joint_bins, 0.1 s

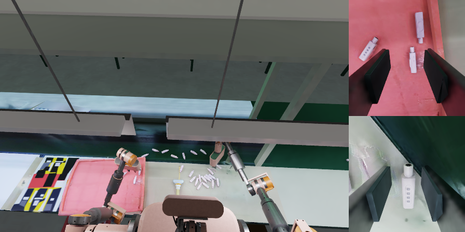R joints 154 -89 -123 -40 26 104 -34, 573 -237 16, -6 -9 -99, 80 -60 1, 32. L joints -109 -89 114 -120 -7 127 -21, 450 340 114, 17 -2 -99, -11 -99 0, 36. Camera -122 42 1242, 69 3 -72, 5 -100 1

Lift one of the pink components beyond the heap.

127 127 132 127 124 129 128 0 132 126 139 124 135 122 127 108
